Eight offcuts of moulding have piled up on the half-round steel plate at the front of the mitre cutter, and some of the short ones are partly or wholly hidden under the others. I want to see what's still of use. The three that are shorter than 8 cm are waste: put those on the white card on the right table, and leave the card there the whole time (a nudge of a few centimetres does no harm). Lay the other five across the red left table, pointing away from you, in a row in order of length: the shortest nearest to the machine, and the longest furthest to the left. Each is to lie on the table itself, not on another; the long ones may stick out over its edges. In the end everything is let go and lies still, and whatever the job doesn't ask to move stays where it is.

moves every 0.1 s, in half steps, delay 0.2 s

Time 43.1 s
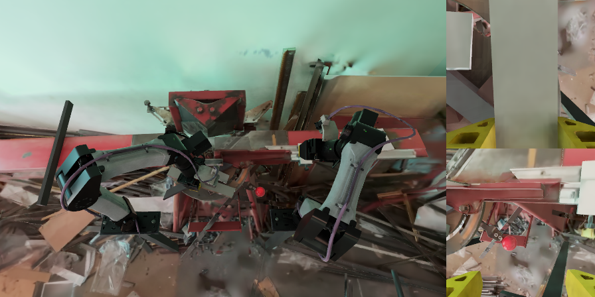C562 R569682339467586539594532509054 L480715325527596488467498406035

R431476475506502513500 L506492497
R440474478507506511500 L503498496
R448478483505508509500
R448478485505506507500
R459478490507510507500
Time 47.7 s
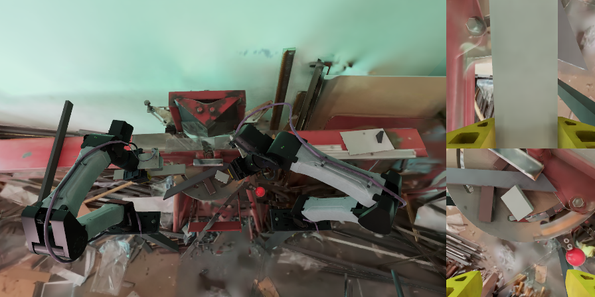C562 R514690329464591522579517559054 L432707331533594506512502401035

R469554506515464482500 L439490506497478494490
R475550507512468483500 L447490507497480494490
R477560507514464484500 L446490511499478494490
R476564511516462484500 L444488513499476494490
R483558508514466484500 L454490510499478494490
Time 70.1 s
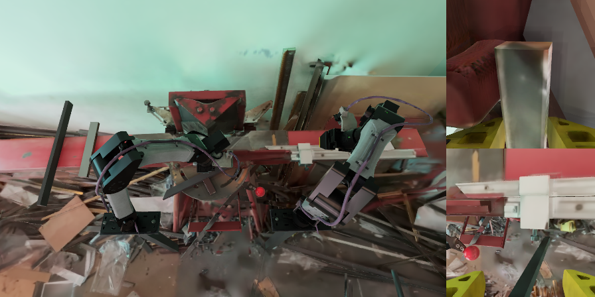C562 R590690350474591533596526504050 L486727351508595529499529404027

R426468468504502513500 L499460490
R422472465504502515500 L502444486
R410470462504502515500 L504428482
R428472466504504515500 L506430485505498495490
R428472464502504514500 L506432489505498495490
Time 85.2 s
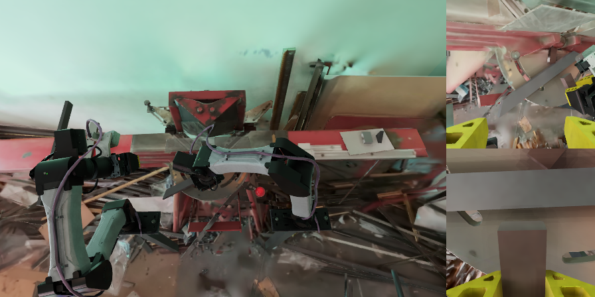C562 R486720326496599514589497546023 L431674325541578547589455496051

R498476500501500506490
R498484502
R500494500
hold
hold
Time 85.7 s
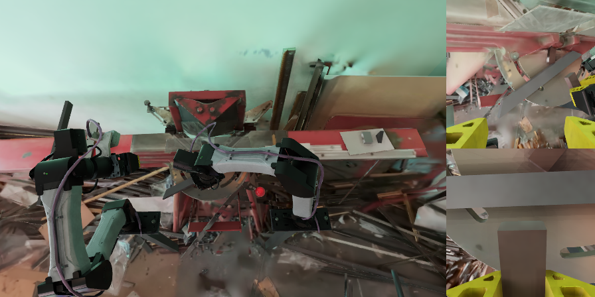C562 R486716327493599515589499546023 L431674325542578547589455495051

hold
hold
R512486502 L514510502497506504500
R522470503500502500490 L528516504497512506500
R547460508 L541526508495518509500
R569460511500504498490 L540534515494512511500
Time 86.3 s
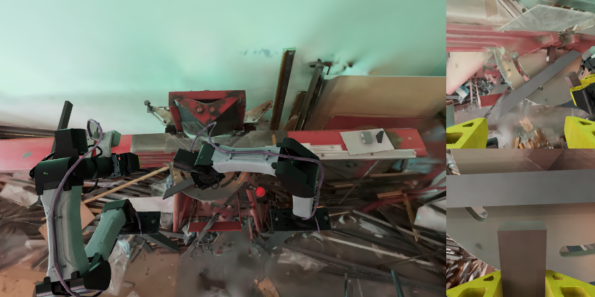C562 R486716327493599514589499546023 L432674325543578545589456491051

R585468511 L538536521496508514500
R595484511499504492490 L535536527500508516500
R598494509497502492490 L533534529502508516500
R597496511497502492490 L534534529504510517500
R572500506497500494490 L523526525504504513500
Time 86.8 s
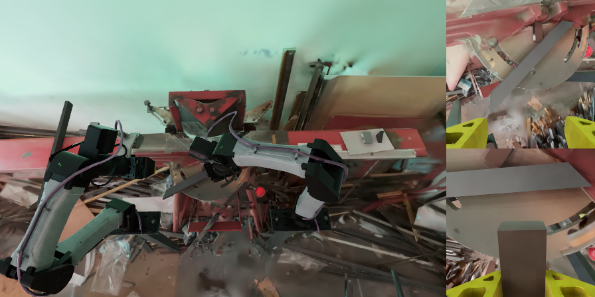C562 R501706330492598516591501541023 L444680325546583532588462473051

R570502507497500494490 L523526521504508513500
R574508508497500494490 L526526520506512513500
R589508512497502494490 L534532517504518513500
R570506507497500494490 L524528515505514511500
R566506507497498494490 L522528515507514511500
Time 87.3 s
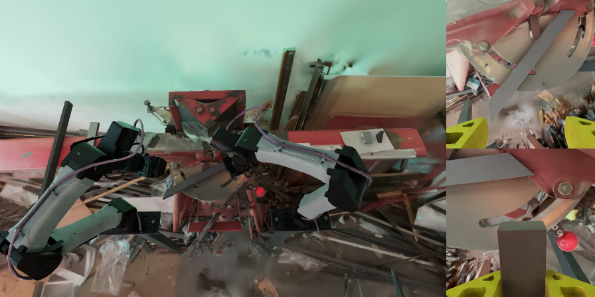C562 R514703334492598516592501538023 L450684327543586527587467464051

R571510510495496493490 L526528514508518513500
R589512514495500493490 L533532512508524515500
R568510507495498493490 L524526513509518511500
R564510505495496495490 L522530515511520512500
R568514507495494495490 L522532513511522512500
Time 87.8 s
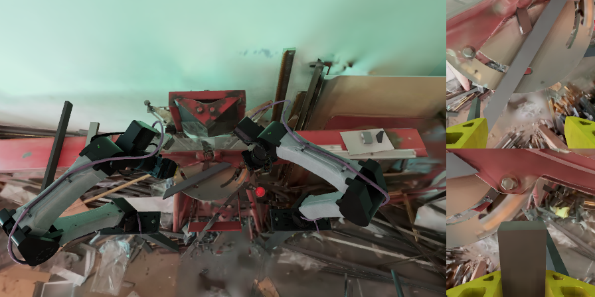C562 R530701338493598517594501533023 L456689328541589520583473452051

R585516513495498495490 L529536510512526514500
R564514507495496495490 L521532511509520511500
R558514506495492495490 L521534511511520512500
R561516508492492497490 L520536513513522512500
R579516515492496497490 L525544511512528514500
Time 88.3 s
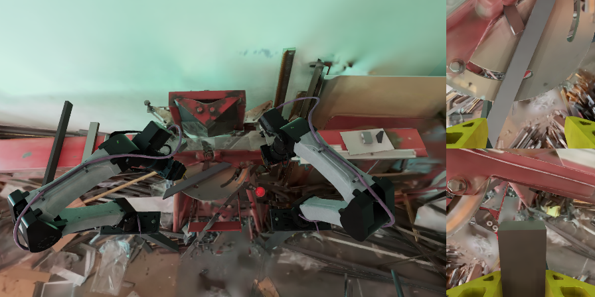C562 R544700342495598518595500531023 L462695330538591517577479439051

R559514510494494497490 L517536508511522512500
R554516507494492499490 L517538510513522512500
R557518510494490499490 L519542511513524510500
R575518516494496501490 L521552511512528514500
R553518513494494499490 L513544508511520512500
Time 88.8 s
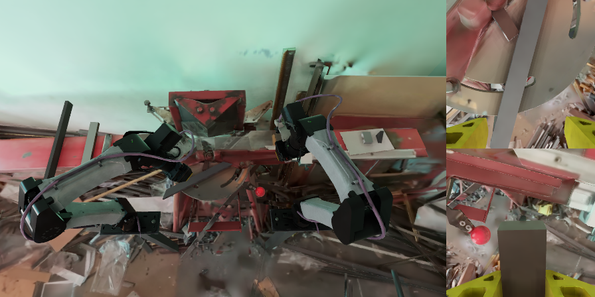C562 R558700346496598518596499527023 L466700331535592515568485428051

R548518517494490501490 L513542510513522510500
R551516523496490503490 L513546510515522508500
R570514534497496504490 L513558510515526510500
R552508533500494502490 L509548507513520510500
R550506537502492502490 L507538509511516506500
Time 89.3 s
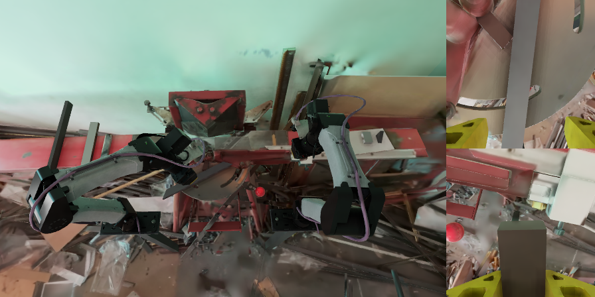C562 R572702348497599515597499524023 L470709332532594513557492418051

R555506538502492502490 L507530511512512504500
R571508542502498502490 L503536508510512503500
R554510537 L499532504507508505500
R552512537503494504490 L498522502507506505500
R557512538503496504490 L498512502506502503500
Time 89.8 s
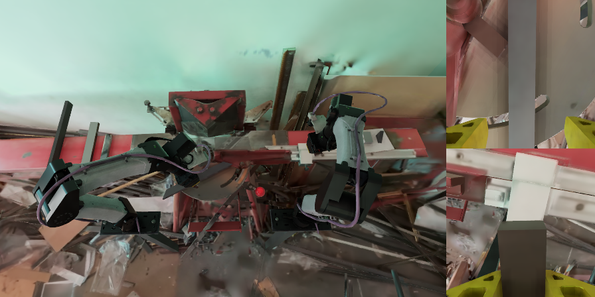C562 R586703353498599514598499521023 L471716333531594513549496413051

R573514544 L498510502506502503500
R554514537 L494510499
R553516539502496502490 L492510499
R557516538501498504490 L492508499
R575518544 L496504499
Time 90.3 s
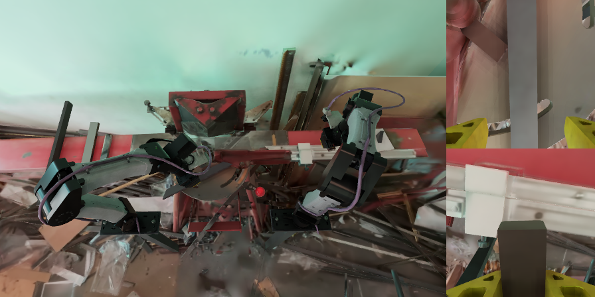C562 R599704358498599515598499520023 L472717333532594515547498412051

R556520534
R552522535501498504490
R556526536501500504490
R571528544
R554528533
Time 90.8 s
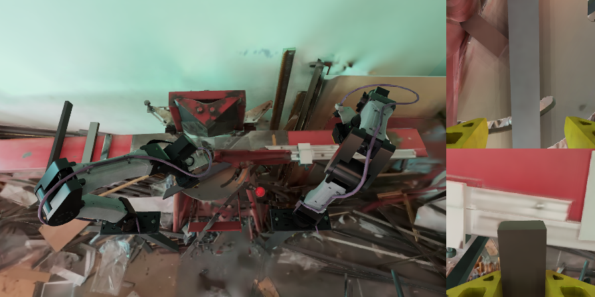C562 R612705364498599515598499518023 L471718333530594516547500412051

R552534533501500506490
R554538533
R567546541501502506490
R550544531
R541556528
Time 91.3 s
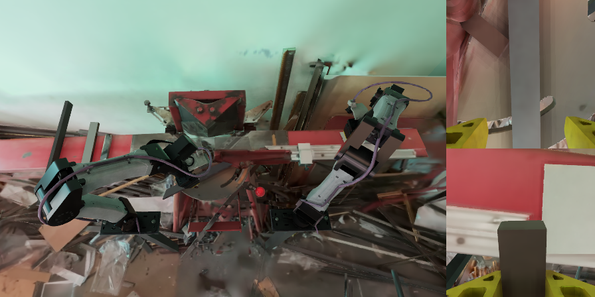C562 R625708370499599516599499516023 L471718333530594516547500412051

R535564527501500504490
R538572529
R531562524
R519558521501502504490
R512552518
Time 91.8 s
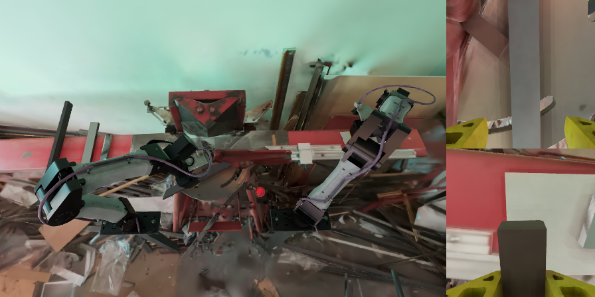C562 R634717374498599515599500514023 L471718333530594516547500412051

R506552515
R503554510
R497554506499502506490
R494556501499502508490
R490558497497502510490
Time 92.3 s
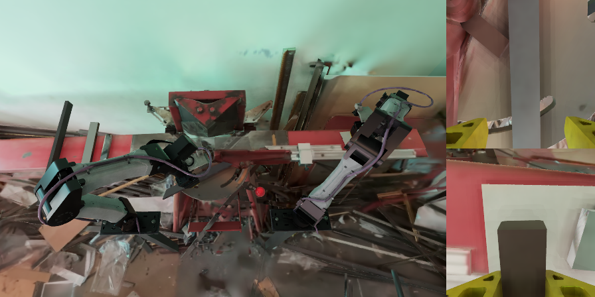C562 R638722376500599517599497514023 L471718333530594516547500412051

R490556497497502510490
R488554496497502510490
R488554496497500510490
R488548496497500510514
R488544496497500510514
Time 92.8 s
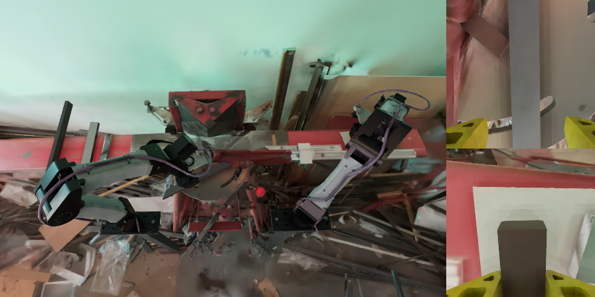C562 R638725377501599517599497514023 L471718333530594516547500412051

R486540496497500510512
R487540494497500510500
R487540494497500510500
R487534494497500508500
R492520497
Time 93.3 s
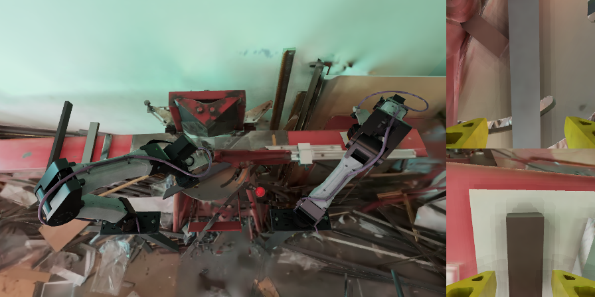C562 R638728377500599517599498514036 L471718333530594516547500412051

R498504502
R499498504
hold
hold
hold
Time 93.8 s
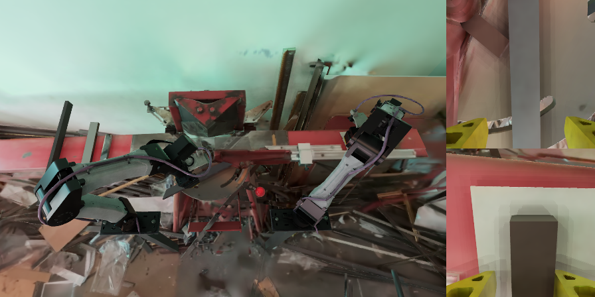C562 R637731376497599516599501514036 L471718333530594516547500412051

hold
R500482500 L504518503
R500464500 L508534503
R500442500 L511554506
R502420502 L517566508
R504404501 L517558510
R501396494 L518544513
